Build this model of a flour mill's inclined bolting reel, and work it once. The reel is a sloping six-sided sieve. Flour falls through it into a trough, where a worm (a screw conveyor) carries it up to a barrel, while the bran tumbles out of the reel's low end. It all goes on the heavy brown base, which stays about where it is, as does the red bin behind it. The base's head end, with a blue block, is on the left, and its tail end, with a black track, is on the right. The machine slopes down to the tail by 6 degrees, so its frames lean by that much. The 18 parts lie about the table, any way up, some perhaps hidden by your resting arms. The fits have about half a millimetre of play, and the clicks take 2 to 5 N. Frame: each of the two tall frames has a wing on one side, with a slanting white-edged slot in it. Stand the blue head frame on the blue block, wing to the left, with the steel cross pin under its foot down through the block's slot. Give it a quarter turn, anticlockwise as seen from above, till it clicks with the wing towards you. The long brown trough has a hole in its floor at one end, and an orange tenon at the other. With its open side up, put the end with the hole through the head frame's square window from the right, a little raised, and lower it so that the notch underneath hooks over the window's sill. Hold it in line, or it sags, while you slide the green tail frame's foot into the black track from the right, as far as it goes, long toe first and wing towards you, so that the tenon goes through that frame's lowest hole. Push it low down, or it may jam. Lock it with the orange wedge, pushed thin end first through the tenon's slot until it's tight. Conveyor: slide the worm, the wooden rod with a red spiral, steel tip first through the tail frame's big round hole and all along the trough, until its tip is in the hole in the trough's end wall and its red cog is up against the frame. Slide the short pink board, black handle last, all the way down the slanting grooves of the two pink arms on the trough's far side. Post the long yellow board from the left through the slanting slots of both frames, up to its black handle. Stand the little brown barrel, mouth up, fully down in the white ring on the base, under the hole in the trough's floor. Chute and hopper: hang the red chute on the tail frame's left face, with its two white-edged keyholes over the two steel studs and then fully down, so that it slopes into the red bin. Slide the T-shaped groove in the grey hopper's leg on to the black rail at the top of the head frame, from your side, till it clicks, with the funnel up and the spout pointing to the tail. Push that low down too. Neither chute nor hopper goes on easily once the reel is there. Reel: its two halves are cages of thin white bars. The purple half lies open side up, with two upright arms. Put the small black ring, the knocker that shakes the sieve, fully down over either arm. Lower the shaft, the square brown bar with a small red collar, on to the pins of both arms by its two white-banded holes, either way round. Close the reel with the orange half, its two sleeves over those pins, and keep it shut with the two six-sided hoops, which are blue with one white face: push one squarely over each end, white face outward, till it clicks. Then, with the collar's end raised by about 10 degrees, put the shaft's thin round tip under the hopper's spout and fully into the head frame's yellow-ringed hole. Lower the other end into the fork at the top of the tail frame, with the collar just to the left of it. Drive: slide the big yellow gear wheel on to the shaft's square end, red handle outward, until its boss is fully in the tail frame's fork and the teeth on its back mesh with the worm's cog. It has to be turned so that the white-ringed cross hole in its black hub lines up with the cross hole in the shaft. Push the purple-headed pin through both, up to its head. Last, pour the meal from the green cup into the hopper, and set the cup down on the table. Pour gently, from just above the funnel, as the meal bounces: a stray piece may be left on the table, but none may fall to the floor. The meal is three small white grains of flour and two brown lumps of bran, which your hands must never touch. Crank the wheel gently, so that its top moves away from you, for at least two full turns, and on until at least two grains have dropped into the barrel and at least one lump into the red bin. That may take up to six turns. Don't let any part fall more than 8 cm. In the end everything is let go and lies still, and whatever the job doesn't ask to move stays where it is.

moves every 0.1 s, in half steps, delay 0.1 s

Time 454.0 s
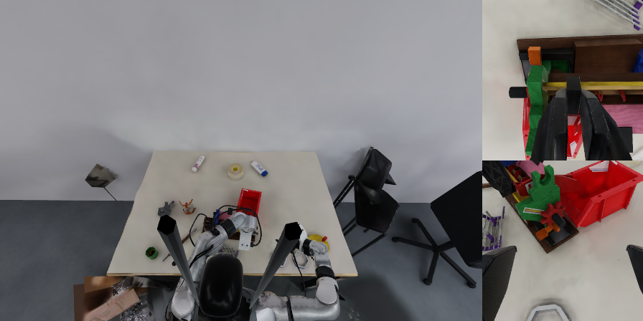C549 R543722338426544551561513578082e567685272 L502732339488598518401486509009e473677307

R478486545471502487500
R473488551469506482500
R468490546475504485500
R480496533471506479500
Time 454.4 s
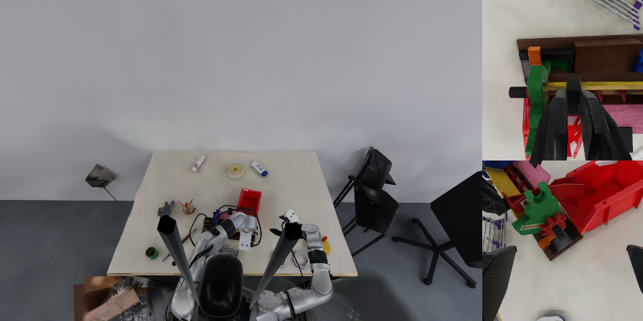C549 R537719347430558542562521576082e564687283 L502732339488598518401486509009e473677307

R477494529469506478500
R461470522463500476500
R470456508457500478500
R466426494459502486500
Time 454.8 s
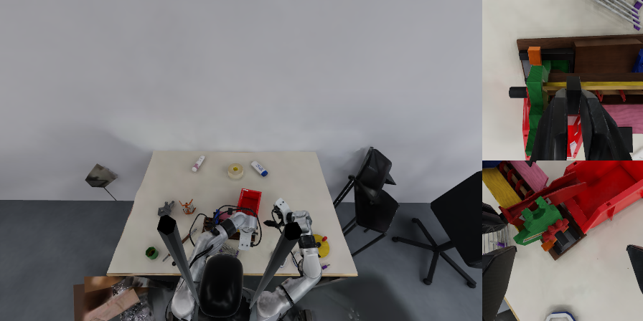C549 R530713351437572528564527572082e555682294 L502732339488598518401486509009e473677307

R461408488466506494500
R479434489478510497500
R496474496490508497500
R506498498496504498500
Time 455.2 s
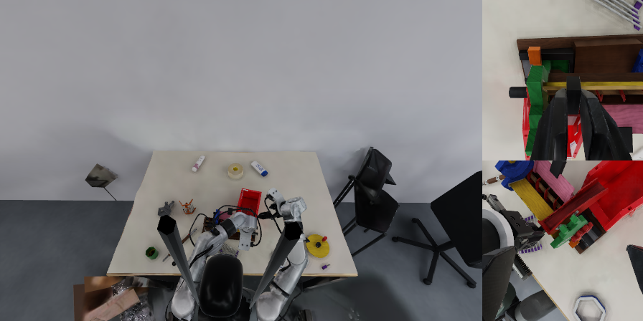C549 R527702350440577520567536565082e545674300 L502732339488598518401486509009e473677307

R496496500
R496494500
R496494500
R494494500
